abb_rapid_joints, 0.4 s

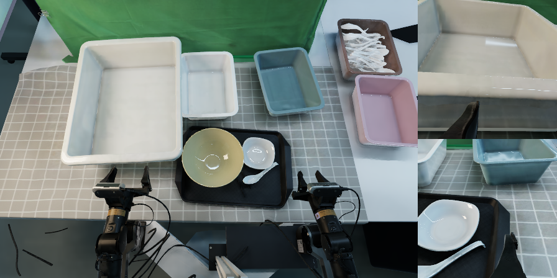R joints 5 6 0 -6 21 6, 179 -285 141, 92 6 -39, 7 -100 1, 54. L joints 3 -3 1 -4 20 -4, 180 292 157, 97 -2 -25, 1 -99 10, 100. Camera -26 43 943, 38 0 -93, 2 -100 1
T_ROB_R: MoveAbsJ [5.2,5.5,0.2,-5.8,20.5,5.8], vmax, fine, tool0;
T_ROB_R: g_MoveTo 53.9;
T_ROB_L: MoveAbsJ [2.6,-2.9,0.6,-4.5,20.4,-3.5], vmax, fine, tool0;
T_ROB_L: g_MoveTo 99.8;

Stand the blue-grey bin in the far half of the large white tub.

T_ROB_R: MoveAbsJ [1.1,40.1,-15.2,-1.1,15.2,21.0], vmax, fine, tool0;
T_ROB_R: g_MoveTo 44.2;
